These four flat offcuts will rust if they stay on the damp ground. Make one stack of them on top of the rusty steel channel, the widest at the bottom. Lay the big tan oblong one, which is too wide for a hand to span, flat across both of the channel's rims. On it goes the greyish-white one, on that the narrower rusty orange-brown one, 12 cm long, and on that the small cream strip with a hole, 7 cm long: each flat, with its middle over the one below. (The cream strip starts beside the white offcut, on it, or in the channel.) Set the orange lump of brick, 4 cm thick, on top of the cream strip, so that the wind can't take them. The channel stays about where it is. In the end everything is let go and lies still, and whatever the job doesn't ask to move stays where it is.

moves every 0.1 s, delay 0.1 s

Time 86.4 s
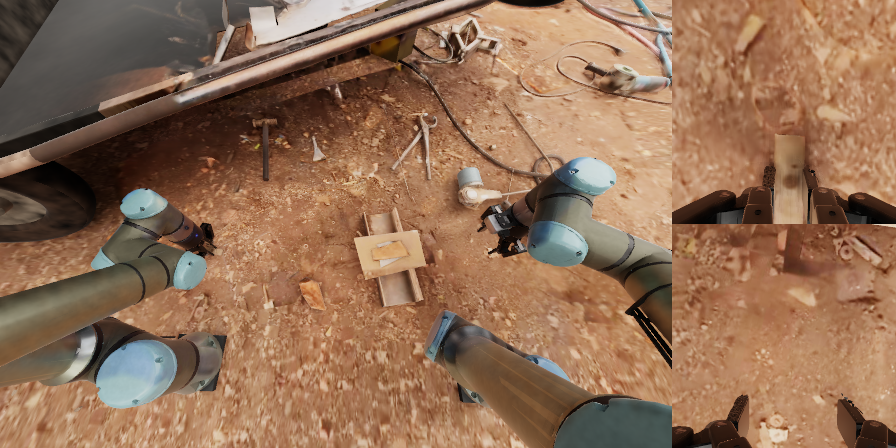C564 R609665312500600500477500597066 L386689314500600500520500598021

L500497500500500500479
L500495499500500500479
L500487500
L501481501
L501480502
L501483501
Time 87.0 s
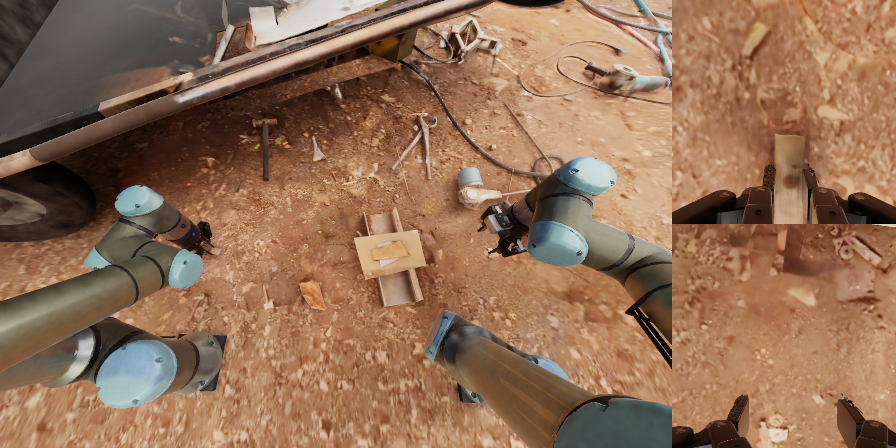C564 R609665312500600500477500597066 L385685313499600499520501598021

L501490502
L501494502
L501498502
L501498501
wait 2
L501492501
L501485501
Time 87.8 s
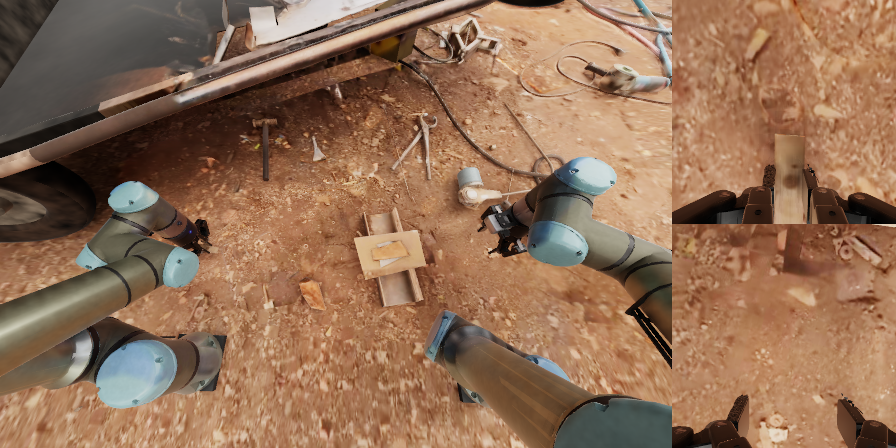C564 R609665312500600500477500597066 L386682313499600499520501598021

L512471501
L523462500
L548469500501497499490
L564484499501495499490
L576496498501494499490
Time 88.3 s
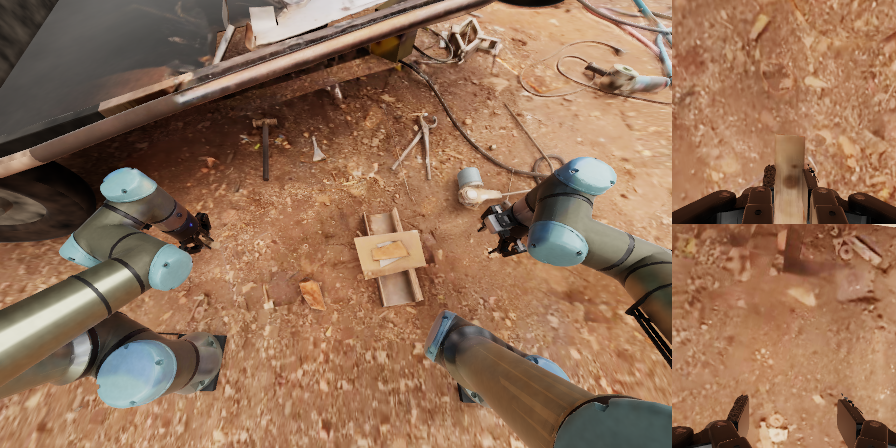C564 R609665312500600500477500597066 L397670313500600500518500598021

L576498498500495500490
L576499499500495500490
L576500499500495500490
L576500498500495500490
L576500498500495500490
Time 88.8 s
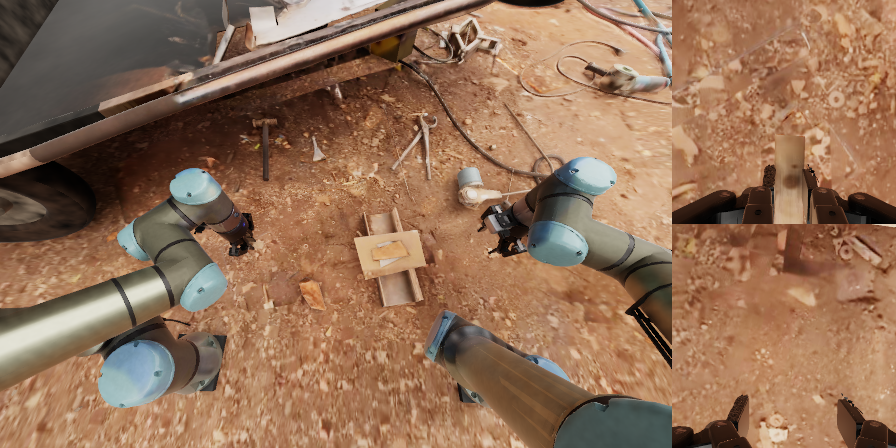C564 R609665312500600500477500597066 L432669312500600500509500600021

L576500498500496500490
L576500498500496500490
L576500498500496500490
L576501498500495500490
L576501497500495500490
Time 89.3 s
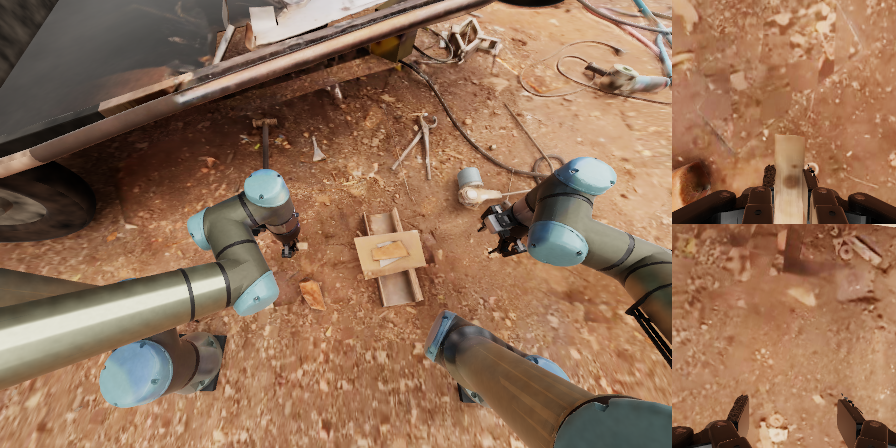C564 R609665312500600500477500597066 L466669311500600500502500600021

L576501497500495500490
L576500497500495500490
L576501498500495500490
L575501498500495500490
L573501497500496500490
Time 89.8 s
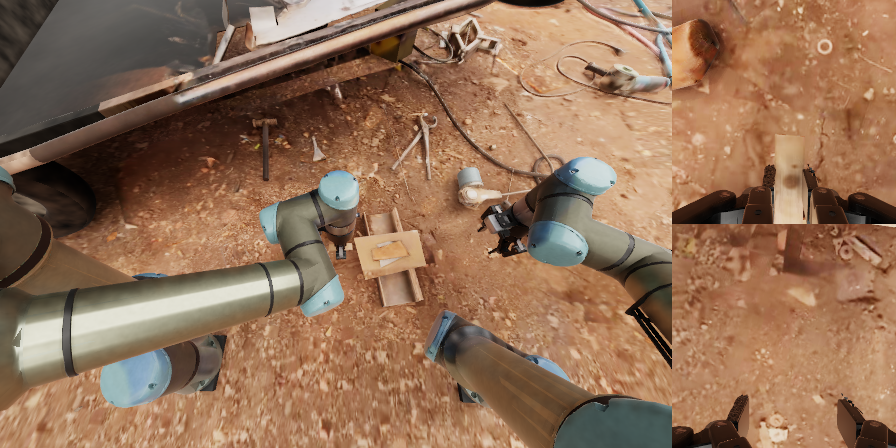C564 R609665312500600500477500597066 L502669310500600501494500600021

L567501497500496500490
L562501498500496501490
L552504498500496501490
L546505498500497500490
L532511498
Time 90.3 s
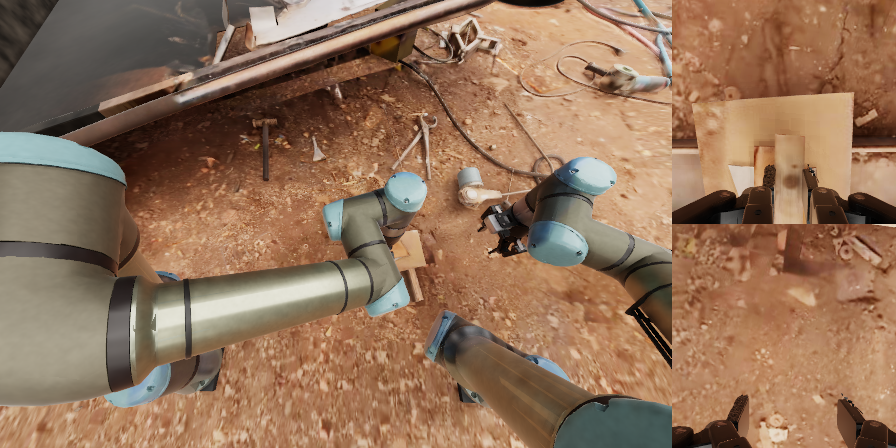C564 R609665312500600500477500597066 L530670309500600501487499599021

L523515499
L511515499
L505511499
L501506499
L500504499
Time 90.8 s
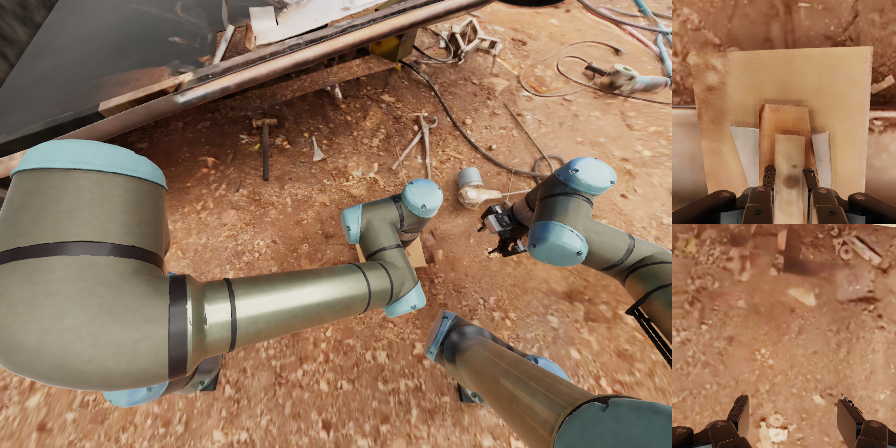C564 R609665312500600500477500597066 L538674309500600501486499599021

L501502499
hold
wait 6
L500500500499500500540
L500499501500500500540
L497493500500500500540
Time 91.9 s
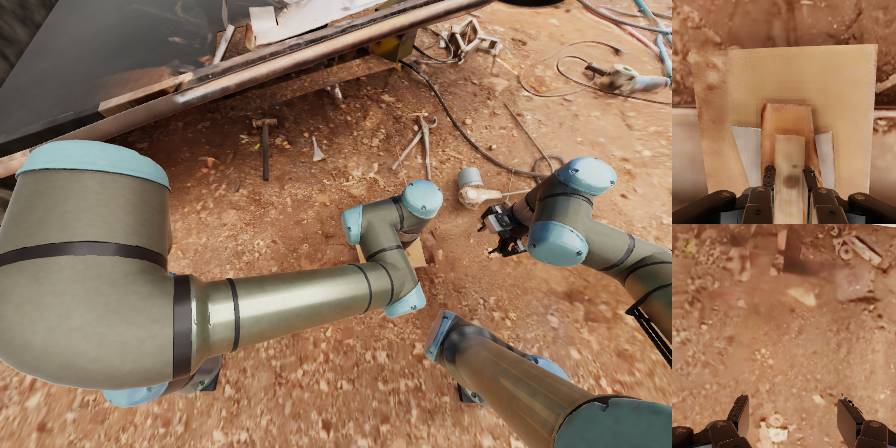C564 R609665312500600500477500597066 L538675308500600500486500599026

L495486499500499500540
L482483492500492500540
L472484486500484500532
L459490479500468500519
L455493477500456500507
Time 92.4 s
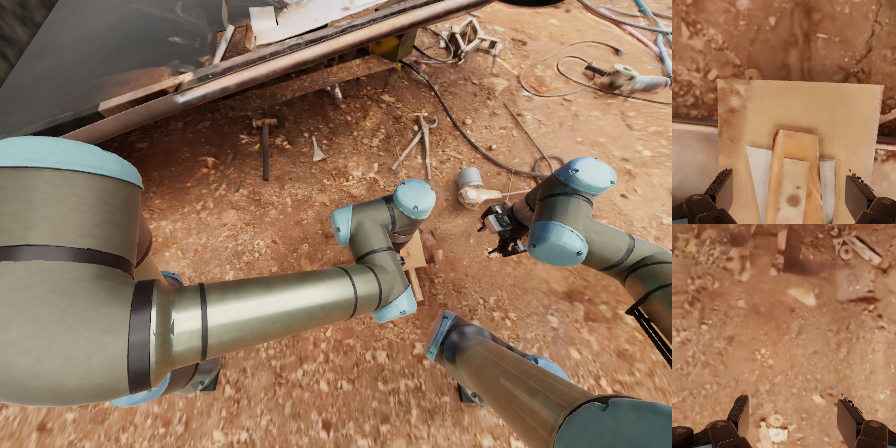C564 R609665312500600500477500597066 L531671305499600500473500596084

L445496473500448499500
L441496470501449499500
L437497468501449499500
L437497468501449500500
L437497469500448500500
